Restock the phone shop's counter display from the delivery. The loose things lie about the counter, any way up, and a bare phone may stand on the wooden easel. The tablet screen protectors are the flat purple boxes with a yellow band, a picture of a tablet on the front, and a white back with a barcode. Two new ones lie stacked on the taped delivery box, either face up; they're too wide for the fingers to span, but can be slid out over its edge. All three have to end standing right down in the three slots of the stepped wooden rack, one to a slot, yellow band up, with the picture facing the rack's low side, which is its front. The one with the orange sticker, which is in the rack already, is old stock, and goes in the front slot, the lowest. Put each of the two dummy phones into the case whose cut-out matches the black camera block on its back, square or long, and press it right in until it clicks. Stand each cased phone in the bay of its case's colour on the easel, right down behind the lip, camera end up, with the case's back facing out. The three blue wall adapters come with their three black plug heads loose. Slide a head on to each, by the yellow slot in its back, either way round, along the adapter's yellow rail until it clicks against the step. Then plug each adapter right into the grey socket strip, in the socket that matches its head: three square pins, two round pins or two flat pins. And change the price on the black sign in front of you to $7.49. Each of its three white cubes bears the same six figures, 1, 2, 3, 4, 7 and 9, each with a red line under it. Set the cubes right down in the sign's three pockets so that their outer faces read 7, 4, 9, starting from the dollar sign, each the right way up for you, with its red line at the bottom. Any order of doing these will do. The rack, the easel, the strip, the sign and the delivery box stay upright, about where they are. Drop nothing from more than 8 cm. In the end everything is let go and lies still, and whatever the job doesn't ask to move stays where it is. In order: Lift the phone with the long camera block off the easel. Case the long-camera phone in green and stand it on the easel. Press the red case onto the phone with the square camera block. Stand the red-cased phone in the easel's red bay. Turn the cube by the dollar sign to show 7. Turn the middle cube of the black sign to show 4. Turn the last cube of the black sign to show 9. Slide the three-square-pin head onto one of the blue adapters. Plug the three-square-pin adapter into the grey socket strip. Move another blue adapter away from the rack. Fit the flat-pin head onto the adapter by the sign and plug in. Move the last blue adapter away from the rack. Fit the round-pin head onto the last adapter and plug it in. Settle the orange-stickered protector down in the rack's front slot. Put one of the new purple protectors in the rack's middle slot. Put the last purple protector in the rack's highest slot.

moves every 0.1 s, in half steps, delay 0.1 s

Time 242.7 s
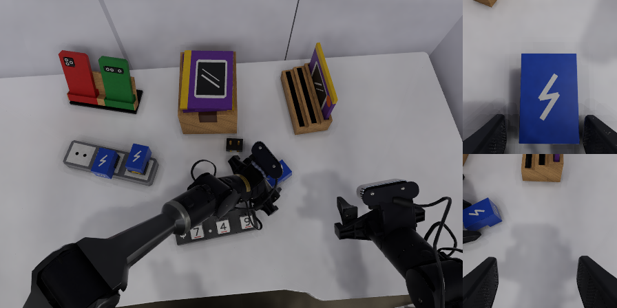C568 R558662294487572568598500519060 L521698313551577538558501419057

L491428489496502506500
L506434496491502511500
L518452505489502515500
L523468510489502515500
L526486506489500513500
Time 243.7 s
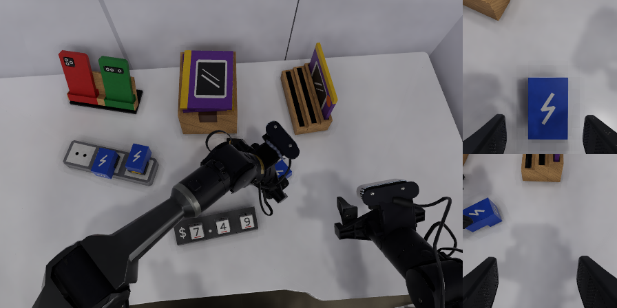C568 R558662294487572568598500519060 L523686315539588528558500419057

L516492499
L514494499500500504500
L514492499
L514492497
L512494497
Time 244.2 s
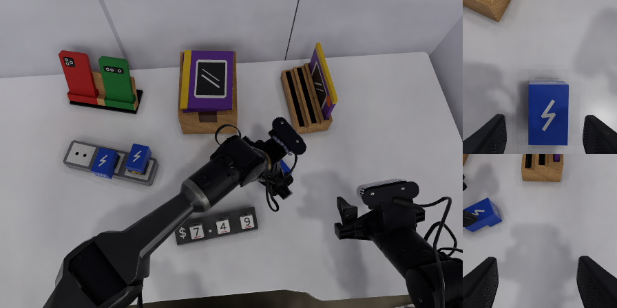C568 R558662294487572568598500519060 L524685316535590526559501419057

L514494497
L514494497
L512492497
L510494497
L506496498
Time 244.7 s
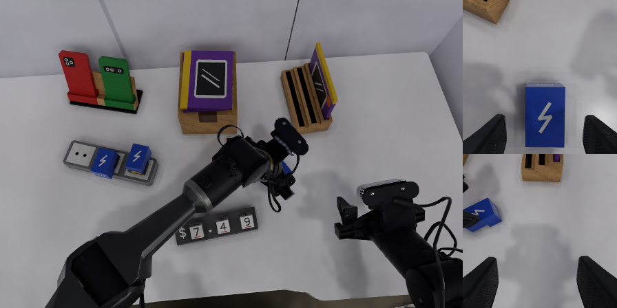C568 R558662294487572568598500519060 L525685315535590527558501419057

hold
hold
hold
L508514507
L515526511500500498500
L513526511
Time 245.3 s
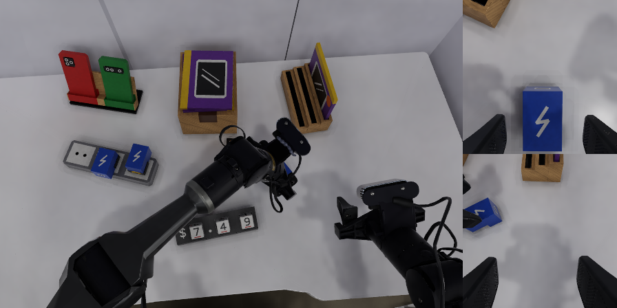C568 R558662294487572568598500519060 L526686316536589527558501419057

L513526511
L513520511
L513516513
L511514511
L509508509
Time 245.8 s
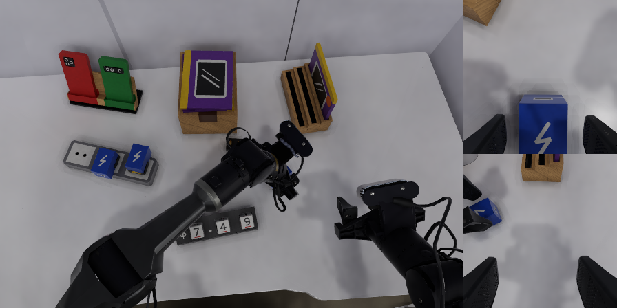C568 R558662294487572568598500519060 L528692317535590526558501419057

L509508509
L509508509
L509510509
L508510507
L506504506
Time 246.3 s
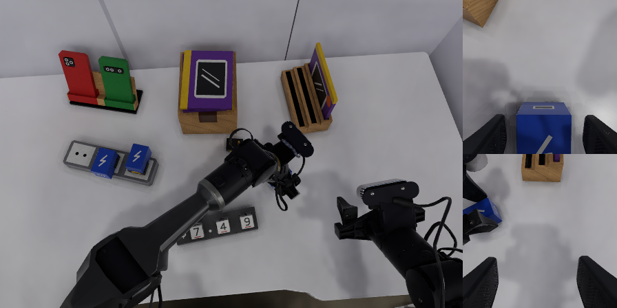C568 R558662294487572568598500519060 L529695318535590526558501419057

L504498506
L504496504
L504496504
L504496504502500496467
L502496502502500498467
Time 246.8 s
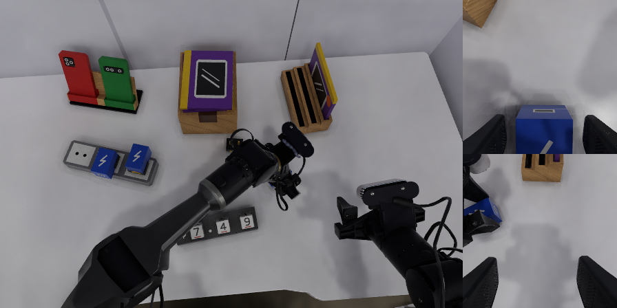C568 R558662294487572568598500519060 L529695319535590527558501419050

L500498502502500498481
L498500500500500500489
L498500500500500500489
L498500500500500500489
hold
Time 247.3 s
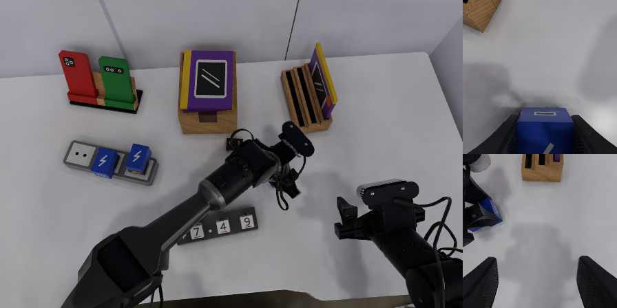C568 R558662294487572568598500519060 L530695319536589528558501419036

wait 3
R500502500 L498494498
L496486498
L492466495502502502490
L490446493504504502490
L481434489514510503490
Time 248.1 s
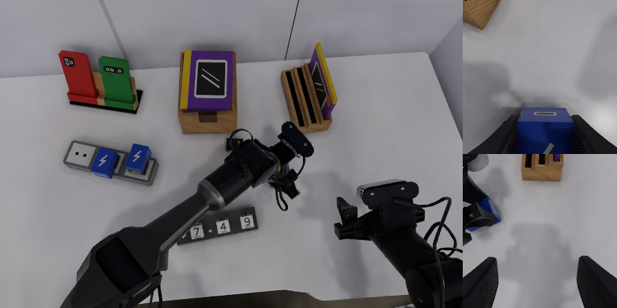C568 R558662294487572568598500519060 L529694318536589527558501419036

L475430484524514502490
R494502502500496496500 L469436478532520502490
R490504503499490492500 L468442476536524500490
R473510514500470474500 L464446472540528499490
R460514525501452458500 L462444471542528497490
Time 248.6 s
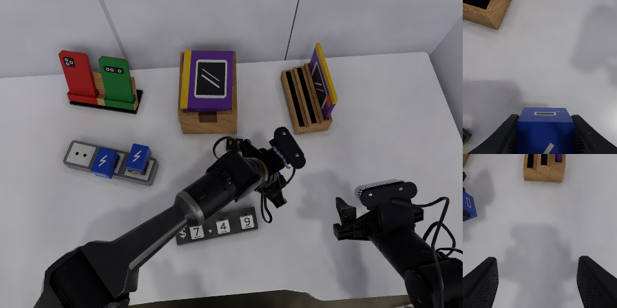C568 R556662294486572568598498522060 L522684313537586535549515414036

R449518537502436444500 L456440471546530495490
R443520542504428436500 L452438471549530493490
R441522542504424434500 L448436470553532492490
R439522542507424432500 L448436470557534490490
R439524542507424432500 L436440466559536490490
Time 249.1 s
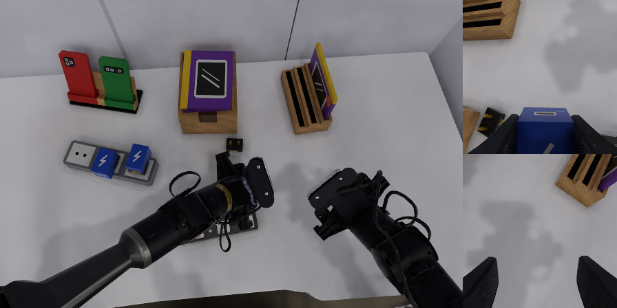C568 R546667301486578561571465561060 L510674306548572550530540414036

R439526540507426432500 L425444459559538492490
R439526540509426432500 L428430445563540484490
R439528540509426430500 L434414433570544475490
R439528540509426428500 L435408427574544473490
R441528540509426428500 L431410425572540473490
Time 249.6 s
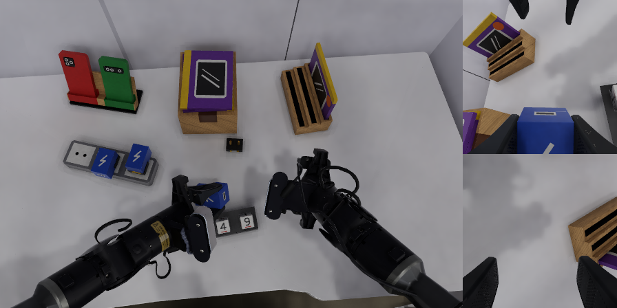C568 R532673309490580559508442581060 L493663294569543558513571431036

R441530538511428429500 L429418421574534479490
R441530538511428429500 L427424417573530481490
R439530538513430429500 L431428417571524483490
R439528540515430427500 L435432417567520482490
R437528540515430427500 L458448439549514487490
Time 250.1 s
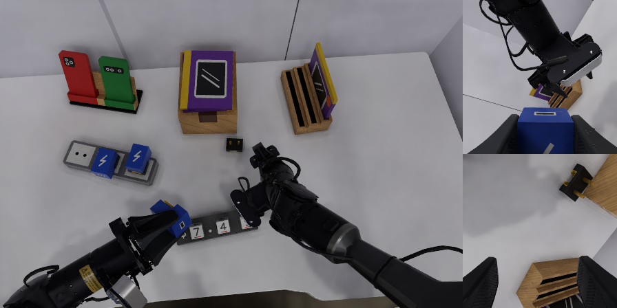C568 R518679317497579561442449563060 L477649279584505553514594470036

R437526540517432427500 L477462456533510490490
R437526538517432427500 L491478479518506495490
R439528538519434427500 L497488492508504497490
R451530541516448439500 L498492498
R465532544513460453500 L500494500
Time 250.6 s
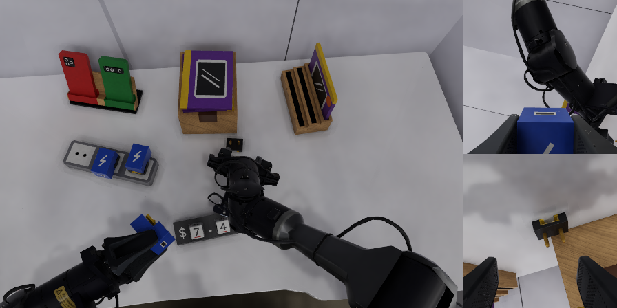C568 R504686324500573568404481519060 L472643272587491548518598487036

R483522537508478470500 L500496500
R494514526505490484500 L500496500
R497506516505496492500 L500496500
R499502510504500496500
R499500508
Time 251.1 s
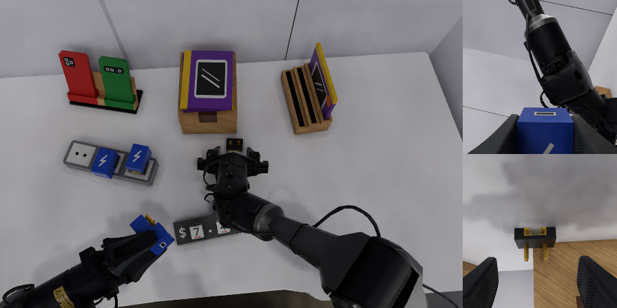C568 R500691328501570571400496505060 L472643272587490548518598487036

R500500506
R500500506
R502500506
R502500504
hold
